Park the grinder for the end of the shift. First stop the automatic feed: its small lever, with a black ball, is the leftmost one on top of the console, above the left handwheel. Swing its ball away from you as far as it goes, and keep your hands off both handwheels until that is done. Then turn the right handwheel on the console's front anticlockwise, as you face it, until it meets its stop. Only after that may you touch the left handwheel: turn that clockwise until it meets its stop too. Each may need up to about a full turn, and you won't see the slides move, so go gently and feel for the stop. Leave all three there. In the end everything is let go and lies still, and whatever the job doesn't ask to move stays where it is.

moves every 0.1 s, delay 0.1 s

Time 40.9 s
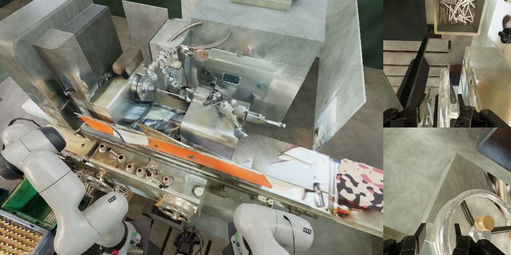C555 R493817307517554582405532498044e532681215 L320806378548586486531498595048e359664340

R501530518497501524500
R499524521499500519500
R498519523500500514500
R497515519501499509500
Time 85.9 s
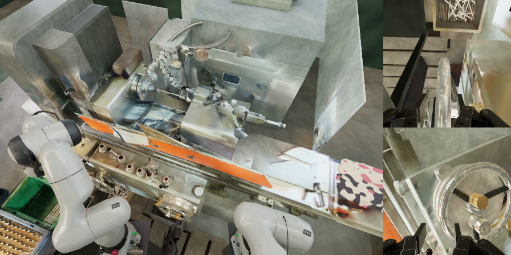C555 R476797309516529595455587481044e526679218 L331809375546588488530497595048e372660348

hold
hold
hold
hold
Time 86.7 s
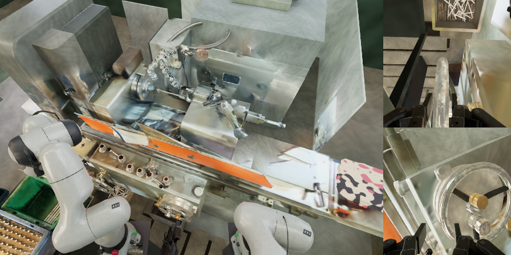C555 R476797309516529595455587481044e526679218 L331809375546588488530497595027e372660349

L500499500500500500495
L500499500500500500495
L500499500500500500495
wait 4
L502496499
L504492499500500502490
L505489498
L507485497501500503490
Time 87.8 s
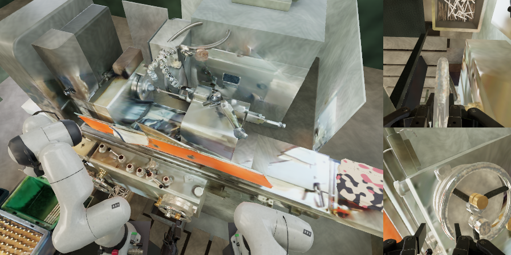C555 R476797309516529595455587481044e526679218 L331809375546588488530497595023e372660349

L509482497501500503490
L510480496501500504490
L512478496502500504490
L513478495502501505490
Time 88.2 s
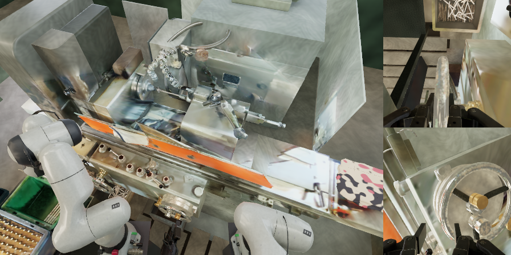C555 R476797309516529595455587481044e526679218 L332808375545588488530497595023e373658348

L514477495502501506490
L516477494503501506490
L516477494503501506490
L516478494503501505490
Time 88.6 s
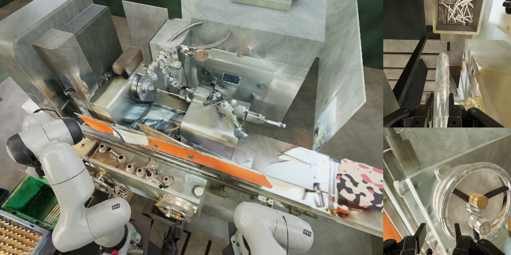C555 R476797309516529595455587481044e526679218 L334805374541591490531497595023e376654347

L517479494502500505490
L518480494502501505490
L518480493502501505490
L519481493502501505490
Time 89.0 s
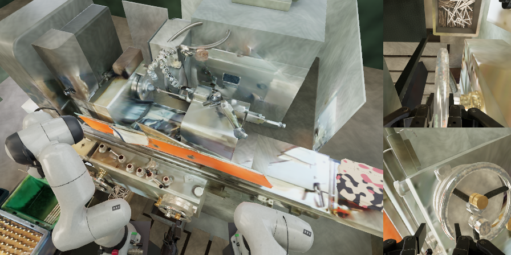C555 R476797309516529595455587481044e526679218 L336803373537592491532496595023e380649345

L520481493502501505490
L520481493502501504490
L521482493502500504490
L522483492502500504490
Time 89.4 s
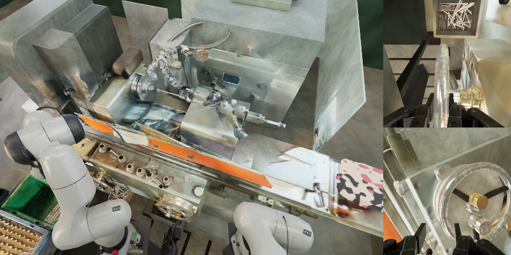C555 R476797309515529595455587481044e526679218 L339801372533594492533496594023e383645343

L522484492502500505490
L523484492502500505490
L524484492502500505490
L524485492502500504490
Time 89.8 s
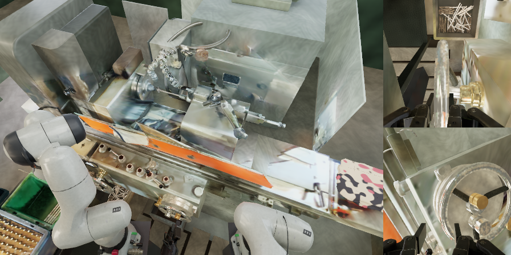C555 R476797309515529595455587481044e526679218 L341799371529595493534496594023e386642341

L525486491501500504490
L525487491501500504490
L525488491501500504490
L526489491501500504490
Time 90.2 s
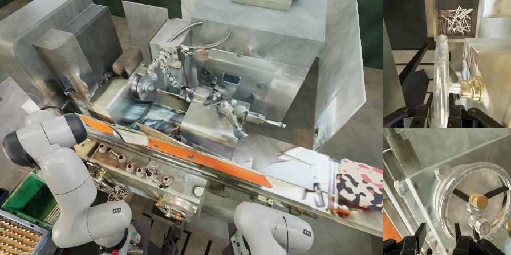C555 R476797309515529595455587481044e526679218 L344798370525597494535496594023e389639339

L527489491501499504490
L527490491501499503490
L527491491501499503490
L528492491501499503490
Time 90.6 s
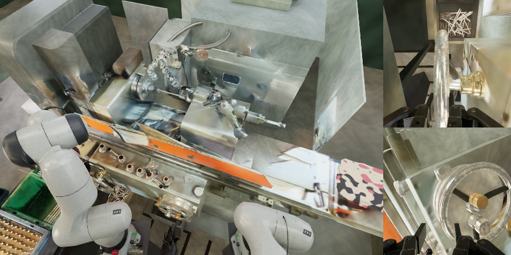C555 R476797309515529595455587481044e526679218 L348797369521598495535497594023e391636337

L528493490501499503490
L529494490501500503490
L530495490501500503490
L529495490501499503490
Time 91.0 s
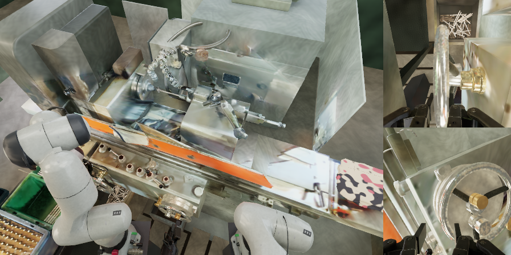C555 R476797309515529595455587481044e526679218 L350797368518598496536497593023e394635335

L528496490
L527496491501499502490
L526497491
L526497491500500502490
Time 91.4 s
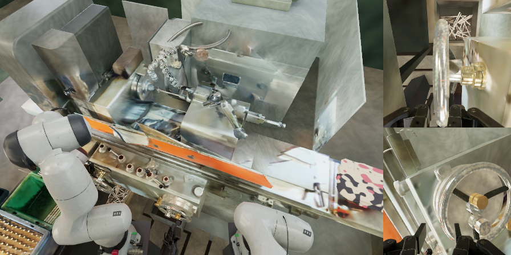C555 R476797309515529595455587481044e526679218 L353797367515599497535497593023e395633334

L526498491500500502490
L525498492500500502490
L525499492500500502490
L525499492501499502490
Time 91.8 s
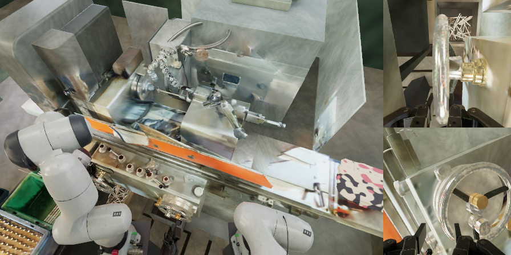C555 R476797309515529595455587481044e526679218 L356797366513599498536498593023e396633334

L525500492501499502490
L525500492500500502490
L524500492500501502490
L523500493500501502490
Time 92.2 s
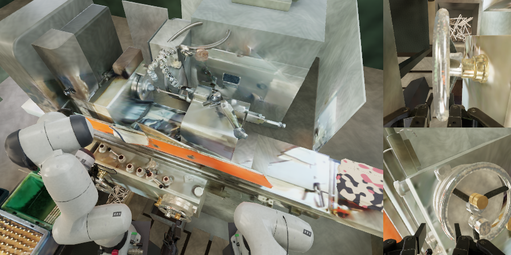C555 R476797309515529595455587481044e526679218 L358798365511599498535498594023e397632334

L523501493501501503490
L523502493
L525503492500501502490
L527504491
